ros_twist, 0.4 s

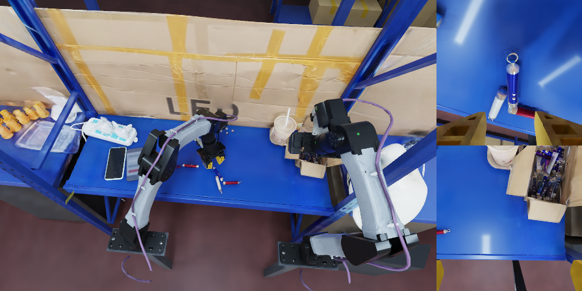R 273 -253 313, 44 1 -90, 0 -100 -1, 93. L 322 55 63, -26 -19 -95, 59 -81 0, 33. Camera -158 23 967, 53 2 -85, 7 -100 2

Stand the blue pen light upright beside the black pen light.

right_twist: {linear: {x: 0.000, y: 0.000, z: 0.000}, angular: {x: 0.00, y: 0.00, z: 0.00}}
right_gripper: {position: 0.093}
left_twist: {linear: {x: 0.000, y: 0.001, z: -0.002}, angular: {x: 0.01, y: -0.01, z: 0.00}}
left_gripper: {position: 0.032}
